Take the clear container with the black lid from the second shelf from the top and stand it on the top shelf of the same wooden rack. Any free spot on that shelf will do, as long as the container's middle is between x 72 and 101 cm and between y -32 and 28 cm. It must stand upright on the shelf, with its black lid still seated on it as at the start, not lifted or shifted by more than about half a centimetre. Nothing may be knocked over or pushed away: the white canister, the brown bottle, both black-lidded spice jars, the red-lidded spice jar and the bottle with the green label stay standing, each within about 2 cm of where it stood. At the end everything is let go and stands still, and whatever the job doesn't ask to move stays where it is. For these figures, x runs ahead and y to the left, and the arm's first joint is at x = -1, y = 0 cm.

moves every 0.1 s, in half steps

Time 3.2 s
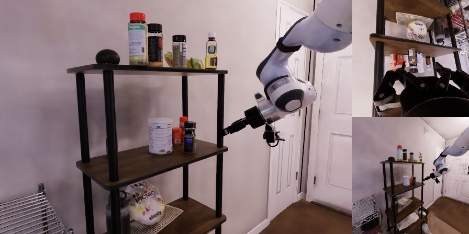C509 R544554468419549532461496408087e602464344

R482496527510498503500
R482496527510498505500
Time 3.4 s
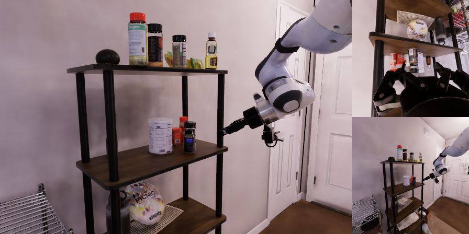C509 R543554469419548533461497408087e601465345

R486494525510498503500
R492494521508498503500
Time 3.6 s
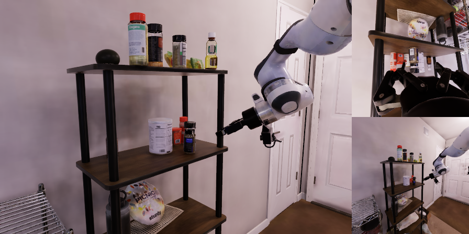C509 R542554470418547533461498408087e600465345

R493494517506498502500
R495492514506498504500
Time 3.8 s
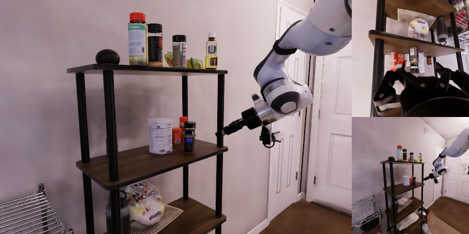C509 R542555471418547533461498408087e599465346

R497490512
R497490512
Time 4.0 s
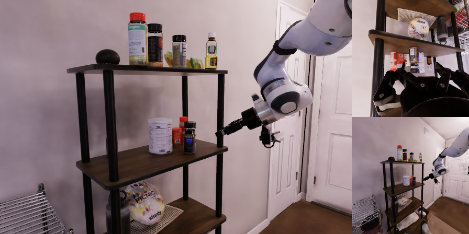C509 R542554471418547534461499408087e599465346

R497492512
R497492510
R495492510
R495492510
R495492510
R497492510
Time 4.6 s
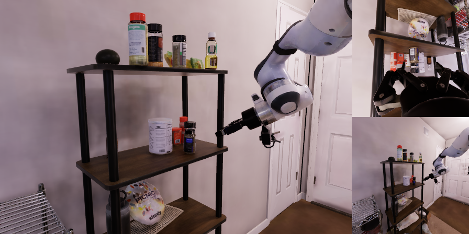C509 R542554471418547534461499408087e599465346

R497492512
R497494510
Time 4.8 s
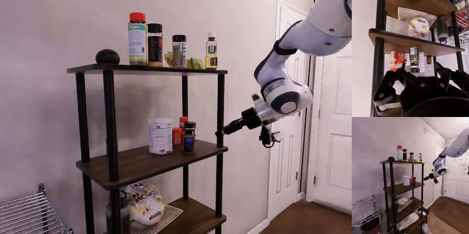C509 R542554471418546534462499408087e599466346

R497494508
R497496508
R497494508
R499496508
R499494508
R498496506
R496496506
R496496506
R496496506
R499494508
R499494508
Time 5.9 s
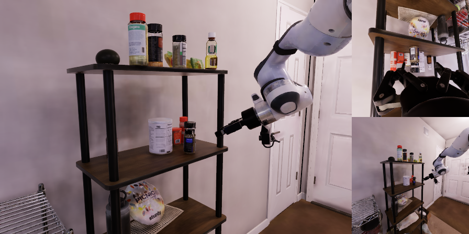C509 R542554471418546534462499408087e599466346

R498496506
R498496506
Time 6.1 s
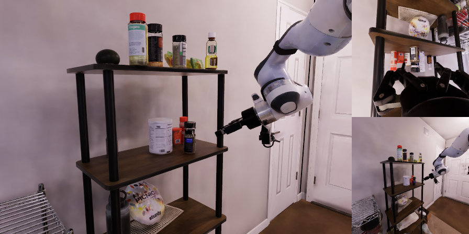C509 R542554472418546534462500408087e599466346

R498498504
R498498504
R481510514500500500492
R464522521500500500492
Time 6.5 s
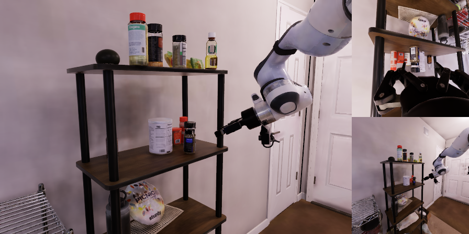C509 R541554472418545534462499408082e599466347

R442536533500500500495
R429550540
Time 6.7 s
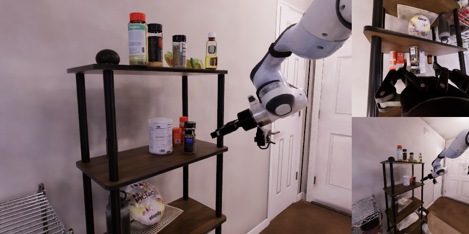C509 R537556473417545534462499408079e596468348

R433550543
R429546546
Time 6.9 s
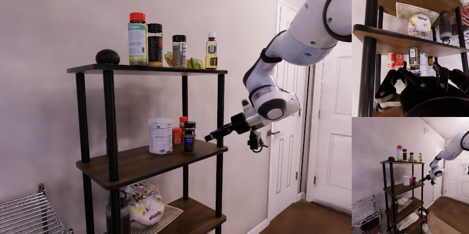C509 R531560475417545533462499408079e592471351

R433536547
R443524543
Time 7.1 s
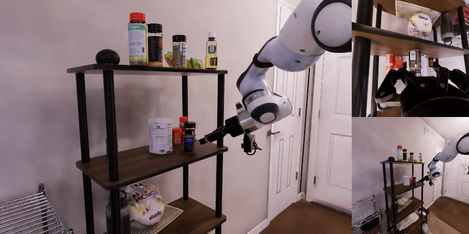C509 R528562477417545533463499407079e589474353

R449514540
R457508535
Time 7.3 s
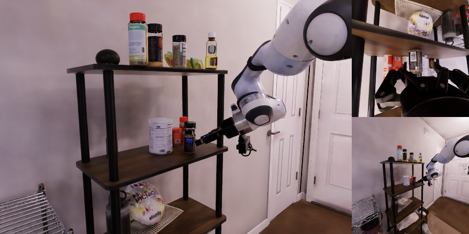C509 R523564479417545533463500407079e586477355

R462502533
R468500531
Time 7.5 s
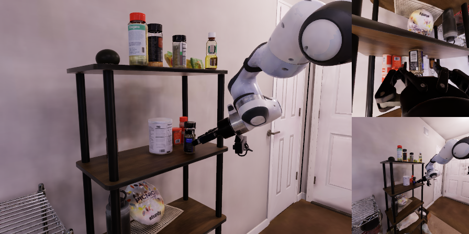C509 R520565480417545532464500407079e584479356

R478500526
R482500523
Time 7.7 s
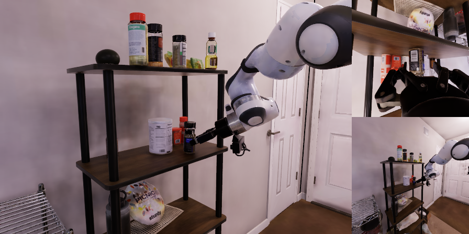C509 R518565481417545532464500407079e584480356

R484500521
R482498522
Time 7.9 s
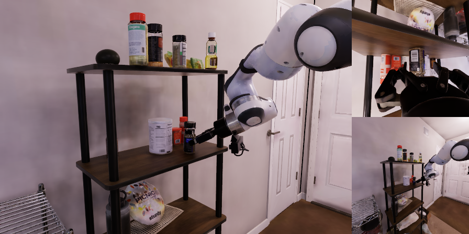C509 R517565482417545532464500407079e583481357

R482498522
R482498522
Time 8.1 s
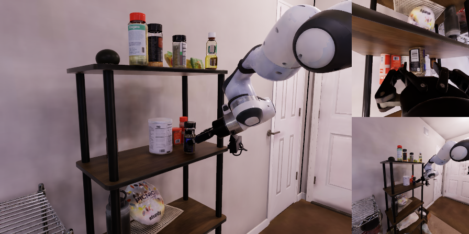C509 R516565482417545532464500407079e583481357

R485498519
R491498517500506498493
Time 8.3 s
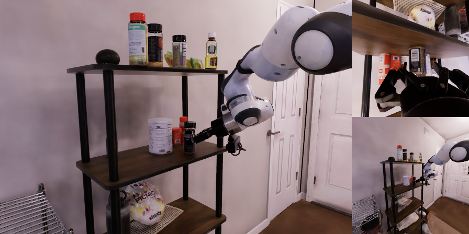C509 R514565483417545532464500407079e582482357

R495498516500506498493
R499498514500506498495
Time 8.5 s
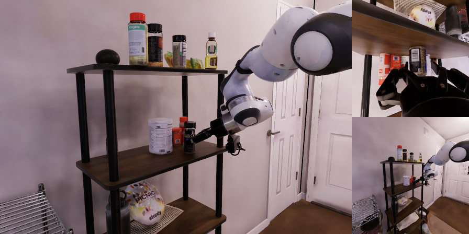C509 R514565483417545532464500407072e582482357

R499498512
R499498512
R499498512
R499498512
R499498512
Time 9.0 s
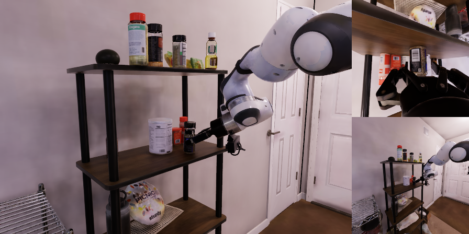C509 R514565483417545532464500407073e582482357

R499498510
R499498508
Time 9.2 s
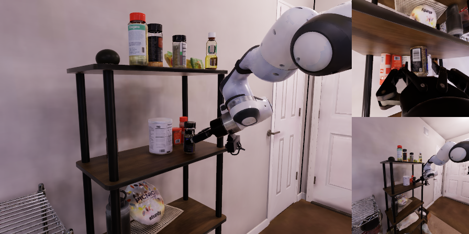C509 R514565484418546533463500407073e582482358

R498498506500502500490
R500498504500502500490
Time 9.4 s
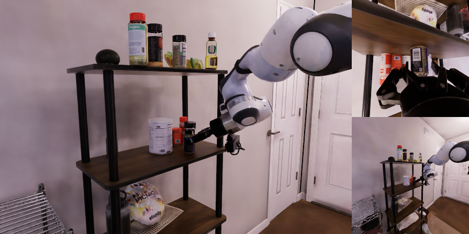C509 R514565484418546534462500407066e582482358

R500500504500502500492
hold
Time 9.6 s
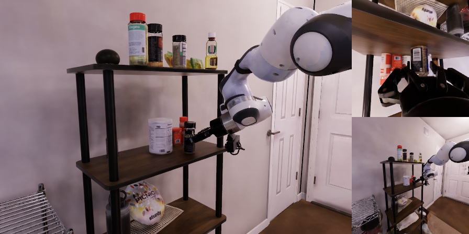C509 R514565484418546534462500407062e582482358

hold
hold
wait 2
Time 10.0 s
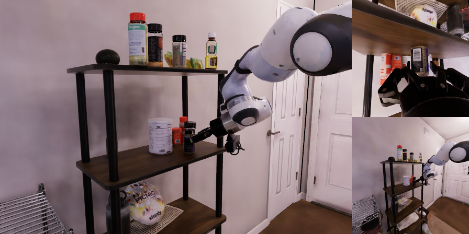C509 R514565484418546534462500408062e582482358

hold
hold
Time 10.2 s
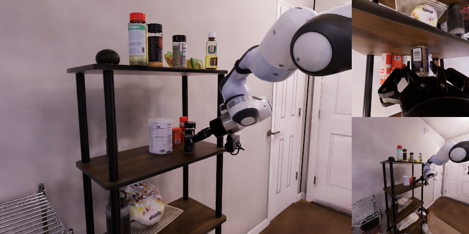C509 R514565485418546534462500408062e582482358

R500500500500500500460
R500500500500500500460
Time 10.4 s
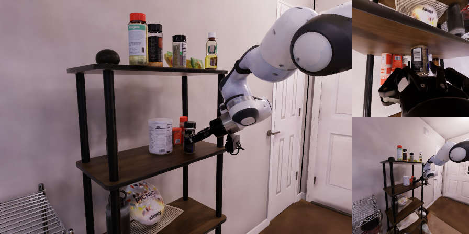C509 R514565485418546534462500408055e582482358

R500500500500500500460
R500500500500500500460
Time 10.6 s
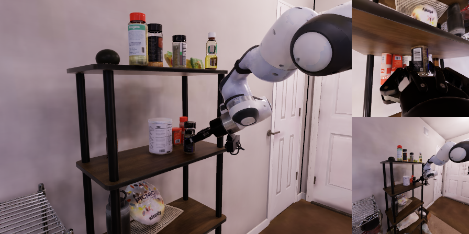C509 R514565485418546534462500408052e582482358

R500500500500500500460
R500500500500500500460
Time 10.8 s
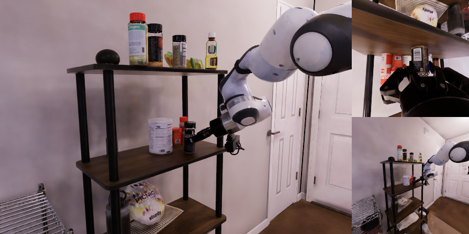C509 R514565485418546534461500408052e582482358

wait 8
R504480498
R508460495
R535450483
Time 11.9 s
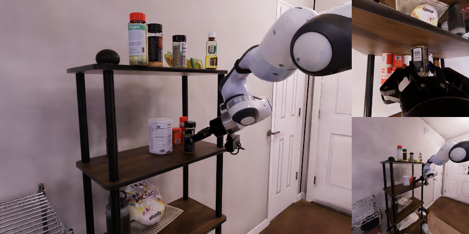C509 R514564485418546535461500408052e582482358

R560444469
R579444458
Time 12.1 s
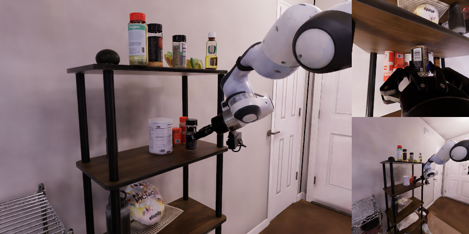C509 R517561486419546536460501408052e583480357

R593426433
R597406412
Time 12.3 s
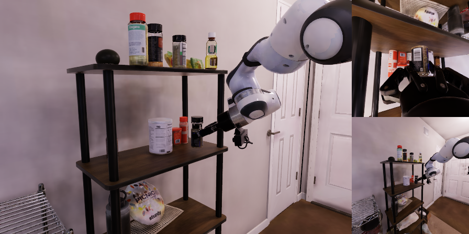C509 R522559485419547536459501409052e586478356

R592384396
R567404406498496504490
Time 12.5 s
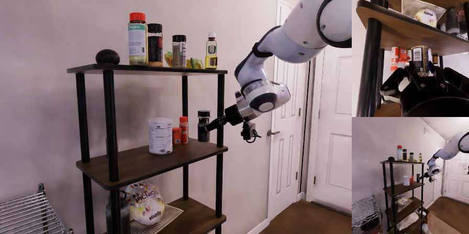C509 R530550482420547537459502409052e593471351

R560402399496498506490
R556398399496498504490
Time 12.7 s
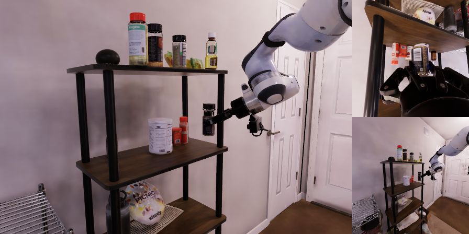C509 R534543478420546538459502409052e599466346

R560386399
R559364409496498504490
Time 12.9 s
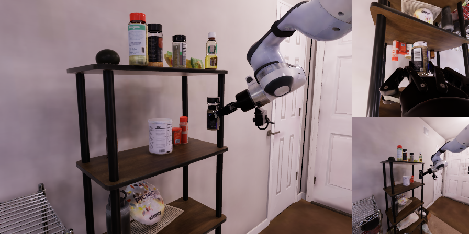C509 R538535474420547538458503409052e606462341

R556352415496498506490
R547350428496498506490
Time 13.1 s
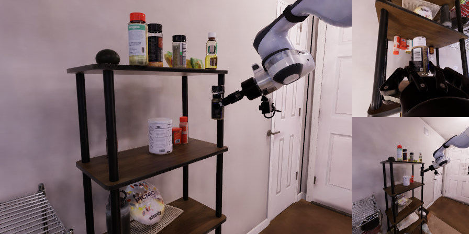C509 R542524472421547539457503410052e614459336

R537352439496498506490
R526356452496498504490
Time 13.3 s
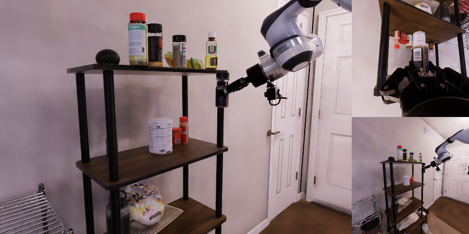C509 R546512469420546539457502410052e621457332

R517358465496498504490
R512358477
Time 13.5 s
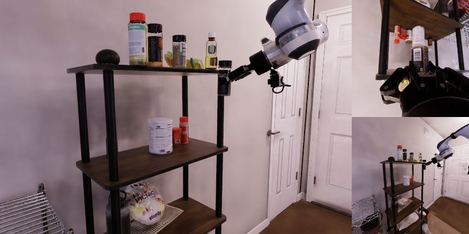C509 R547504468420545540456502410052e625456329

R511358489496500502490
R511360493
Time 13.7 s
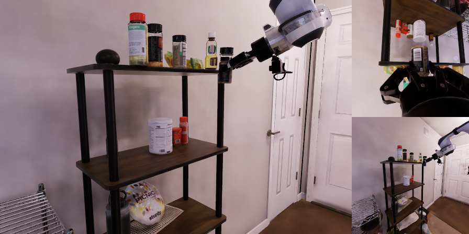C509 R548492469420544541455502411052e627456327

R511362493494498498490
R510384493494496498490
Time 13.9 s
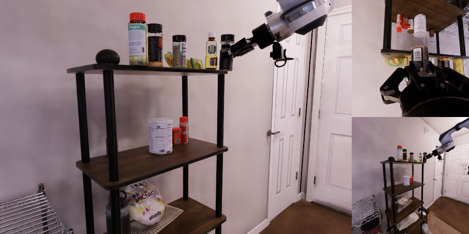C509 R549478469420543542454502411052e628456327

R510404493494496496490
R505448492494496496490
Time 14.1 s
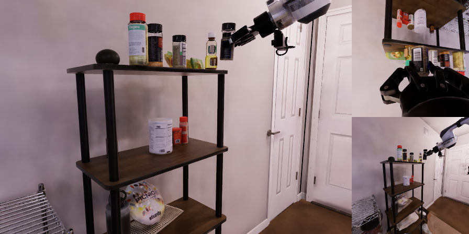C509 R549469469420543543454502411052e628456327

R503484492494496496490
R501510492494496494490
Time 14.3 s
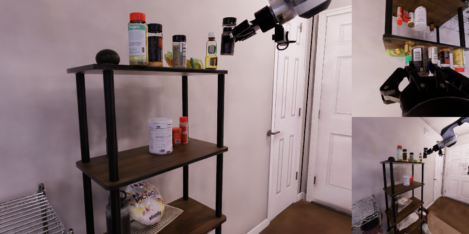C509 R549466469420542543453501412052e628456327

R499520492494496494490
R499520492494494494490
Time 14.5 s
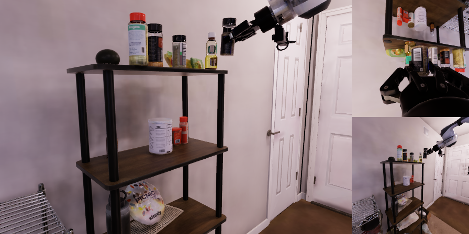C509 R549466469420542543453501412052e628456327

R501518492494494494490
R501516492494494494490
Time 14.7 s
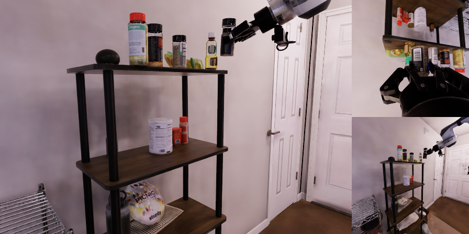C509 R549466469420543543453501412052e628456327

R501516492494496494490
R501514492494496494490
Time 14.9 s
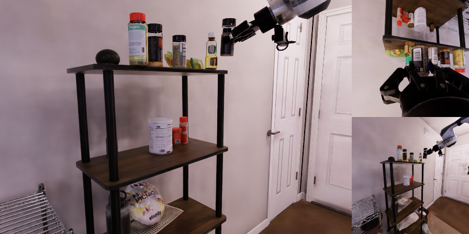C509 R549466470420543543453501412052e628456327

R501516490494496494490
R501514490494494496490
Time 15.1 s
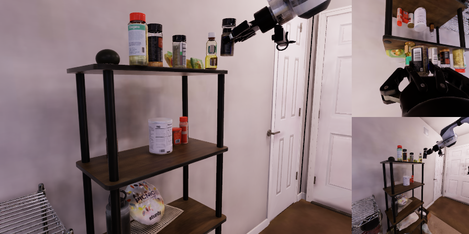C509 R549466470420543543453501412052e628456327

R501516490496494496490
R501514492496494496490
R501514492496494496490
R501514492496494496490
R501514492496494496490
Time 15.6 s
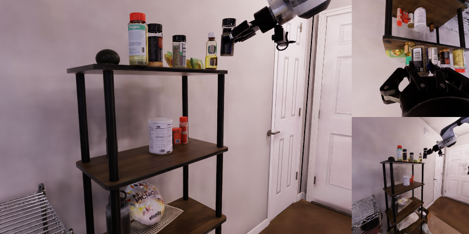C509 R549467469420543542454501411052e628456327

R511514515496494496490
R521512542496496496490
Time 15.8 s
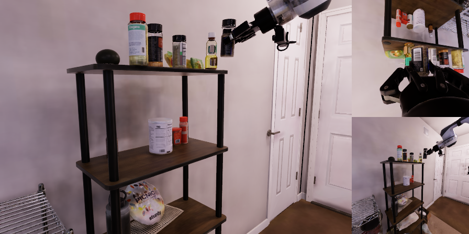C509 R550467470420544541455500411052e627456328

R530508572
R531506590
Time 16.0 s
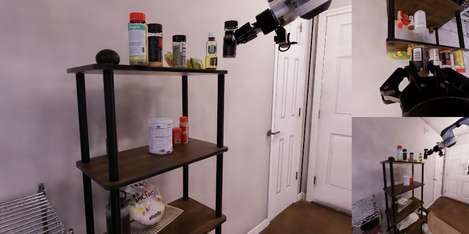C509 R553468474420545540455498411052e624457331

R530504600
R516504581
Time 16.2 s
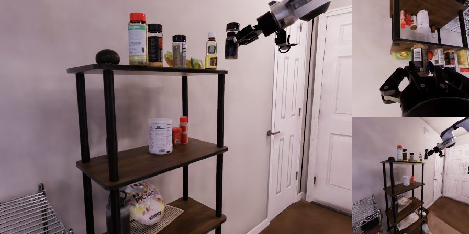C509 R556468480420545540455498411052e619458336

R509502586
R505500590
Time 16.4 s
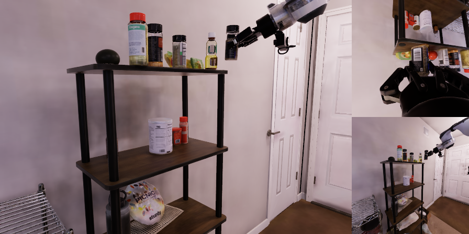C509 R557469485420545540455498411052e615460341

R508498600
R490502603
